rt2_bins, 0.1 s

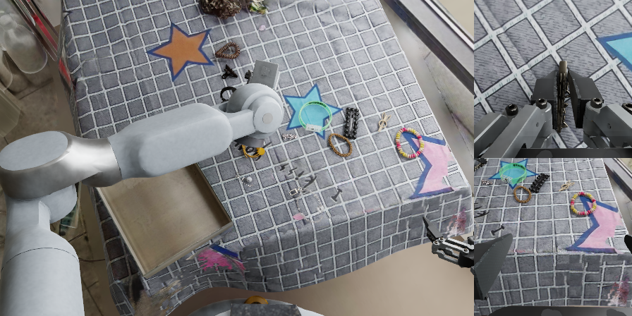R 302 -338 160, 79 22 -57, 26 -96 0, 98. L 583 -12 11, 49 -12 -87, -24 -97 0, 13. Camera 107 43 966, 34 1 -94, 3 -100 0

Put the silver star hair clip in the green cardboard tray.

0 128 128 128 128 128 128 0 128 127 132 127 128 127 255
